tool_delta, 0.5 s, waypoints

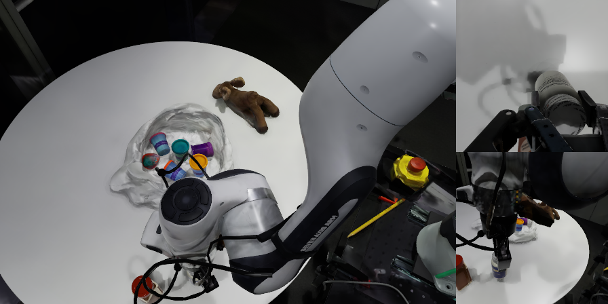R -63 769 203, -2 100 1, 49 1 -87, 47. Camera 866, 0 84 55, 100 0 0

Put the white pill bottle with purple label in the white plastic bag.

R511505489498501499460
